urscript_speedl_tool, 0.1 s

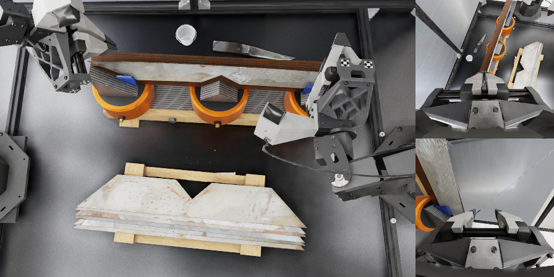R 189 527 281, 7 16 98, 2 -99 16, 55. L -167 544 303, 61 75 25, 29 8 -95, 0. Camera 805, -1 97 26, 100 1 0

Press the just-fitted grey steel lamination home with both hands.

speedl(in_tool([-0.044, -0.015, 0.017, -0.01, 0.00, -0.04]), a=5) # right
rq_move(40) # right
speedl(in_tool([-0.036, 0.002, 0.003, -0.03, 0.00, 0.08]), a=5) # left
rq_move(255) # left
